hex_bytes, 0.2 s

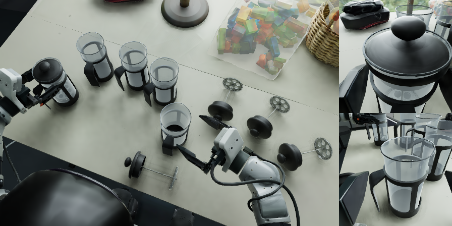R 50 555 188, -78 14 61, 62 3 79, 83. L -305 568 345, 59 16 79, 80 -1 -60, 69. Camera 686, 0 92 39, 100 0 0

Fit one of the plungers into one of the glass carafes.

7AA8027DD7F47F77F50007C472B8058087F87F75AE
